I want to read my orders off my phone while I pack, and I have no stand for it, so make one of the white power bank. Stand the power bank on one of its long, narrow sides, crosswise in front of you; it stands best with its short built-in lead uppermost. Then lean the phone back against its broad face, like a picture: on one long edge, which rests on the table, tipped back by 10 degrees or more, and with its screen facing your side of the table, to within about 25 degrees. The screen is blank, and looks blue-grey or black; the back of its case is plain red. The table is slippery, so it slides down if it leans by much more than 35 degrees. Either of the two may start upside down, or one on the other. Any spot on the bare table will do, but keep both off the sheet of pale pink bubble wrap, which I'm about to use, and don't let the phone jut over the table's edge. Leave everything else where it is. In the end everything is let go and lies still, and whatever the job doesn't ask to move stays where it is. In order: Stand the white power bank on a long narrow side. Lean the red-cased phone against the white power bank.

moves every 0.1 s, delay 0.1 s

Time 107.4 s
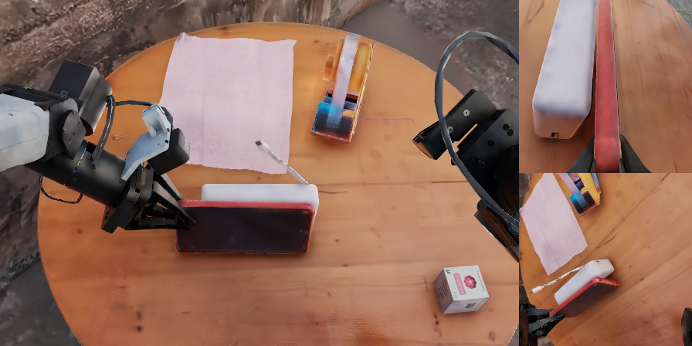C555 R555619336478579558570554453098 L491664347583553485505465407012

L500502503504501500490
L500502503503501501490
L499502503503501501490
L499502502503501501490
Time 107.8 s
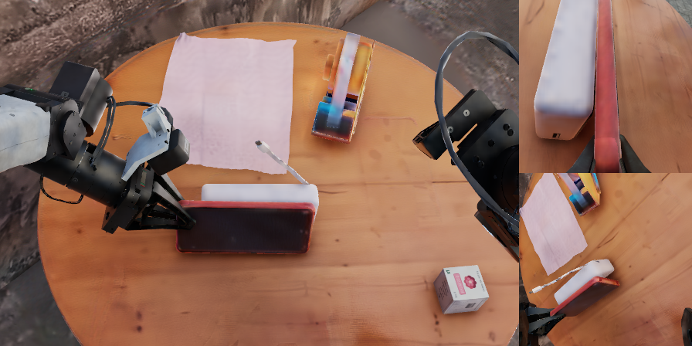C555 R555619336478579558570554453098 L491664347584553484504465406012

L499502501
L499501501
L499502501
L499501501
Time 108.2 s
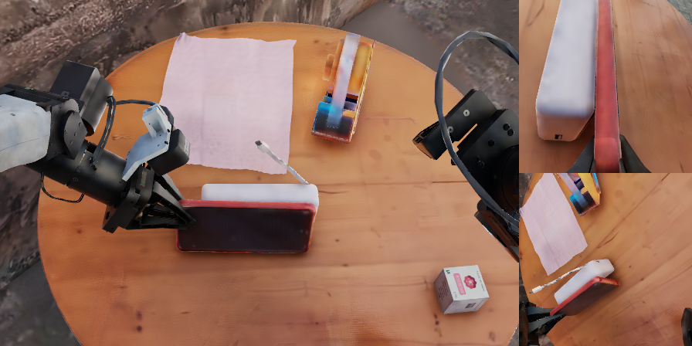C555 R555619336478579558570554453098 L491664347584553485503467406012

hold
hold
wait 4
L499501501500499501529
L499501501500499501529
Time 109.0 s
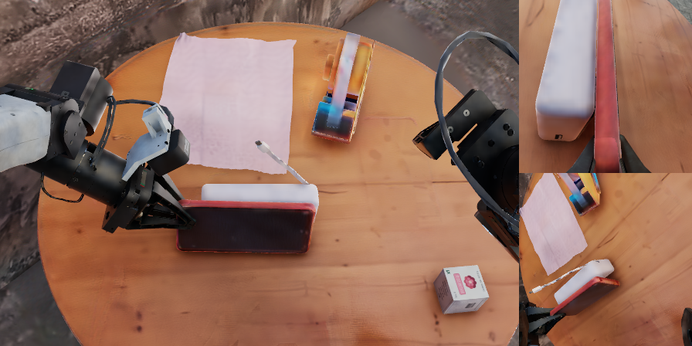C555 R555619336478579558570554453098 L491664347584553485503467406015

L499501500500499501523
L499502499
L499502498
L499502498
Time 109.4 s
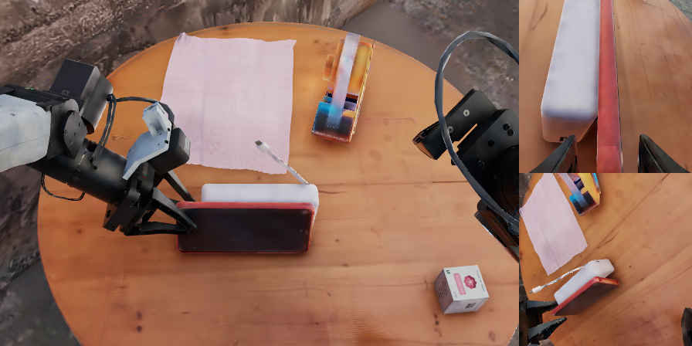C555 R555619336478579558570554453098 L492664348584552486503469405040

L499502497
L490495499
L481489500
L472475503
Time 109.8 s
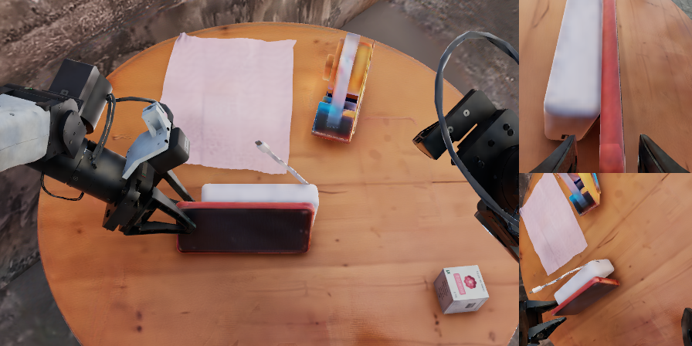C555 R555619336478579558570554453098 L491664348584553486504468405040

L467462505
L469447502502502500540
L472440495500503499540
L483454489498504499539
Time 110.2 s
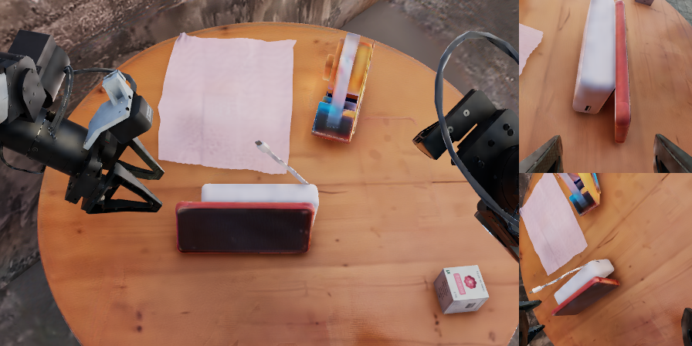C555 R555619336478579558570554453098 L480655353584554489507470405069

L493469487498504499519
L500484485497503499510
L503490488498503499500
L503490491
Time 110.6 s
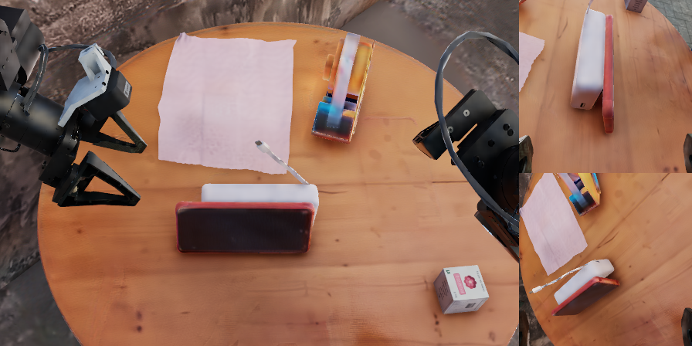C555 R555619336478579558570554453098 L476647353583554488506469405098

L503490492
L503491495
L502492497
L502494499
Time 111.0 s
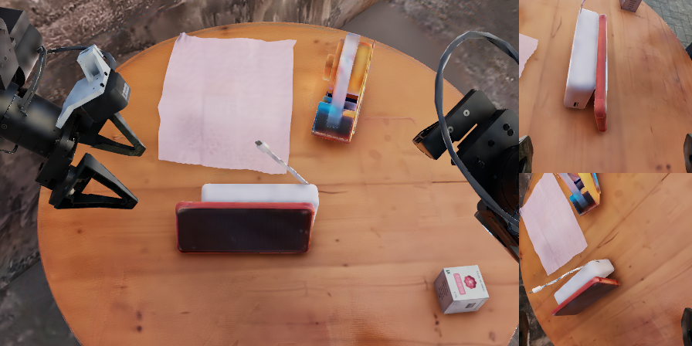C555 R555619336478579558570554453098 L476646351583554486505468405098

L502497500
L502498501
L502499501
L502499501
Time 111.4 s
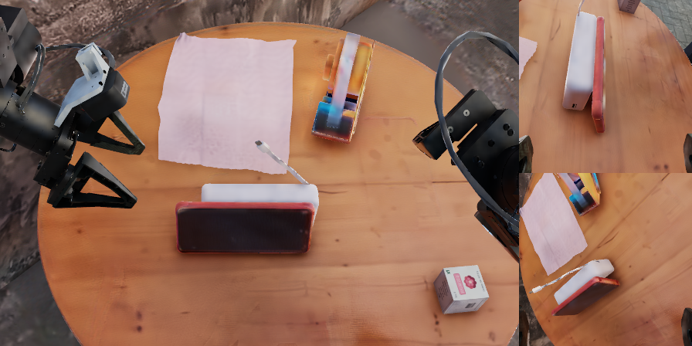C555 R555619336478579558570554453098 L476645351583553486504468405098

hold
hold
hold
hold
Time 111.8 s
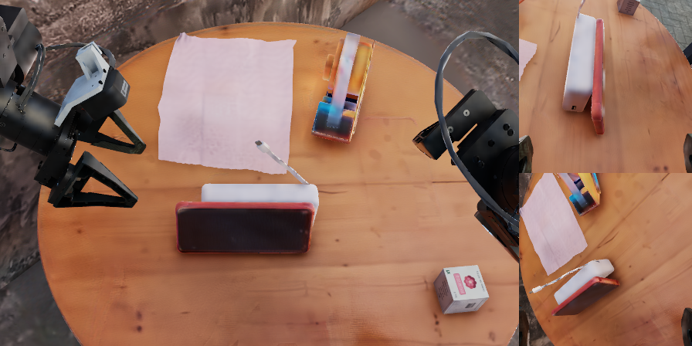C555 R555619336478579558570554453098 L476645351584553486504469405098

hold
hold
hold
hold
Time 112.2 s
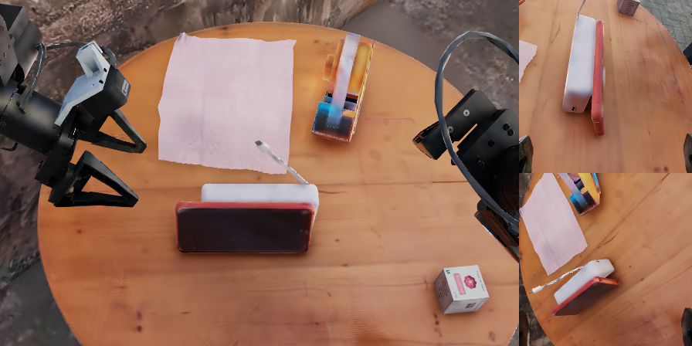C555 R555619336478579558570554453098 L476645351584553486504469405098

hold
hold
hold
hold
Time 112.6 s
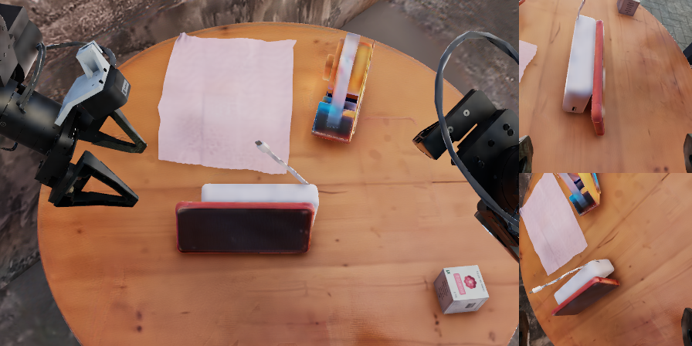C555 R555619336478579558570554453098 L476645351584553486504469405098

hold
hold
hold
hold
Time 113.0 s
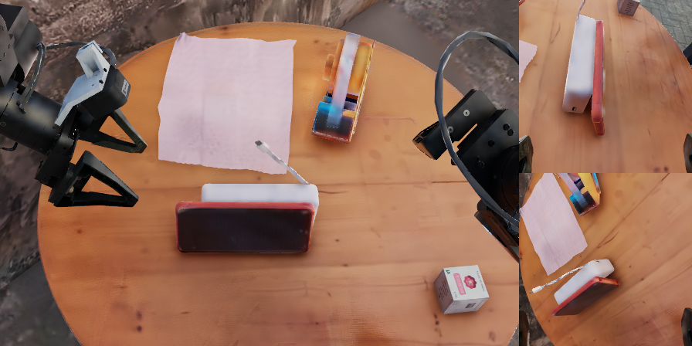C555 R555619336478579558570554453098 L476645351584553486504469405098

done
